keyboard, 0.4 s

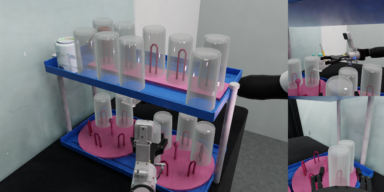R -17 493 875, -94 -1 -33, -33 0 94, 71. L 16 494 629, 10 0 100, 100 0 -10, 71. Camera 631, 0 49 87, 100 0 0

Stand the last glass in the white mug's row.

L> d2 w12
